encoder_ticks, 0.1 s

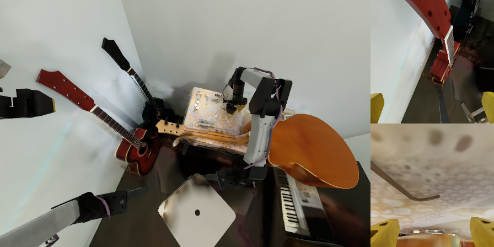R joints -13 144 119 -90 17 -33, 362 -444 24, -46 -19 -87, 41 -91 -1, 67. L joints 13 77 97 -83 5 12, 275 361 309, 46 2 -89, 0 -100 -2, 94. Camera 50 -1 567, 44 -15 -88, -17 -98 9
1901,3684,3406,1020,2238,1667,67,2201,2926,3152,1103,2104,2187,94

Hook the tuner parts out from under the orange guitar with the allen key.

1942,3663,3431,1031,2218,1610,46,2201,2926,3152,1103,2104,2187,94
